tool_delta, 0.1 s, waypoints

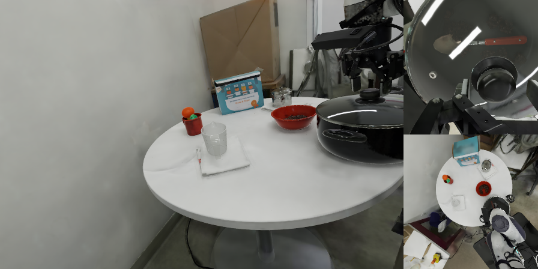R 402 189 507, 14 99 3, -19 0 98, 71. Camera 345, -9 39 92, 98 22 0

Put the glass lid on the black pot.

R499504466501500498499
